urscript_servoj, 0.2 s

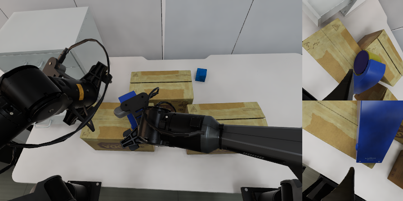R joints 70 103 -80 -20 58 50, 180 64 228, 33 18 -93, 51 -86 1, 80. L joints -49 66 -64 23 69 -102, 238 186 346, 57 -3 -82, 68 -56 48, 81. Camera -11 9 705, 53 8 -84, 3 -100 -8
servoj([1.2283, 1.8003, -1.3922, -0.3428, 1.0092, 0.8754]) # right
rq_move(50) # right
servoj([-0.8607, 1.1488, -1.1139, 0.4050, 1.2001, -1.7867]) # left
rq_move(48) # left

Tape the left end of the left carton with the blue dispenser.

servoj([1.2103, 1.8343, -1.4396, -0.3347, 1.0074, 0.8734]) # right
rq_move(46) # right
servoj([-0.8525, 1.1396, -1.1118, 0.3906, 1.2000, -1.7768]) # left
rq_move(46) # left
